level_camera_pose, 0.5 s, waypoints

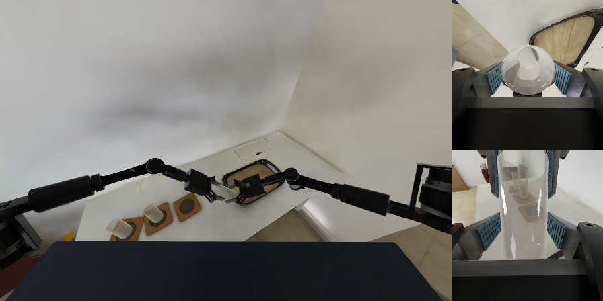R 3 649 345, -88 47 -7, -8 0 100, 65. L -23 615 342, 72 69 6, -9 0 100, 64. Base. Camera 844, 0 68 74, 100 0 0
R501662336412547493492500600065 L494654336572569506491500600064 B500500500

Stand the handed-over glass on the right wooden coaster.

R501662336412547493492500600084 L494654336572569506491500600059
